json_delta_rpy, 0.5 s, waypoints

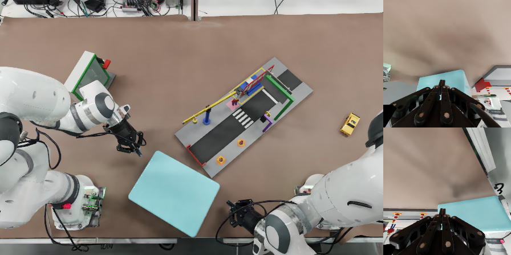R -59 -127 65, 48 50 -72, -72 70 0, 0. L 152 256 76, -56 -39 -73, 59 -80 -2, 0. Camera -80 21 1045, 34 1 -94, 0 -100 -1

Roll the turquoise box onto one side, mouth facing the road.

{"right": {"position": {"x": -0.1, "y": 0.0, "z": -0.1}}, "left": {"position": {"x": -1.2, "y": -0.3, "z": -10.2}, "rotation": {"roll": -1.6, "pitch": 0.3, "yaw": 2.7}}}
